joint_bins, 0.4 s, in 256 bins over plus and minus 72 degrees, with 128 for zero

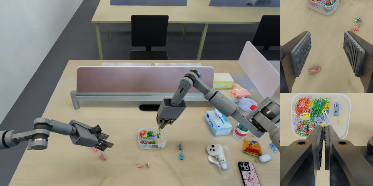R joints -26 75 59 -77 56 97 47, 554 -113 158, 20 18 -96, 11 -98 -17, 3. L joints 32 58 -37 -117 -55 62 -29, 455 138 171, 33 -56 -76, -86 -50 -1, 41. Camera -91 15 918, 76 -2 -65, -2 -100 1

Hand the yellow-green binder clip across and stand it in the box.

123 139 118 135 106 123 135 0 130 130 125 128 128 130 130 136
